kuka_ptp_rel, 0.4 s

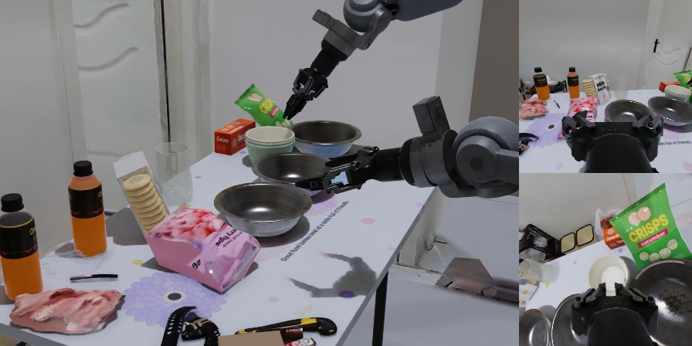R joints 8 42 -64 79 135 -26 30, 659 -225 119, 49 28 -82, -16 -90 -41, 18. L joints 107 -71 -34 -130 -19 19 -3, 426 214 169, 94 -16 -31, -16 -99 4, 95. Camera 58 1172 575, 40 -84 -37, -90 -43 0

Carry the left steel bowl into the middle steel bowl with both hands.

R: PTP_REL {A1 -4.98, A2 2.34, A3 2.46, A4 14.22, A5 3.97, A6 18.09, A7 12.25}
R: GRIP(25.5)
L: PTP_REL {A1 -14.39, A2 0.02, A3 -0.73, A4 3.43, A5 -20.12, A6 21.90, A7 -9.52}
L: GRIP(52.8)
